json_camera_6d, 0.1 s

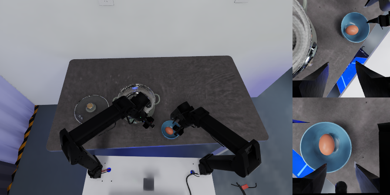R 199 173 944, -16 38 91, 69 -62 38, 54. L 4 125 848, 40 39 83, 66 51 -56, 48. Camera 986, 2 -53 -85
{"right": {"position": [0.199, 0.173, 0.944], "rotation": [-0.707, -0.687, 0.166, 0.689, -0.618, 0.378], "gripper": 0.054}, "left": {"position": [0.004, 0.125, 0.848], "rotation": [0.638, -0.768, 0.056, 0.658, 0.506, -0.557], "gripper": 0.048}}

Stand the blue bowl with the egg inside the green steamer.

{"right": {"position": [0.234, 0.165, 0.937], "rotation": [-0.626, -0.759, 0.177, 0.764, -0.553, 0.332], "gripper": 0.054}, "left": {"position": [0.034, 0.141, 0.859], "rotation": [0.678, -0.732, 0.058, 0.649, 0.561, -0.514], "gripper": 0.047}}
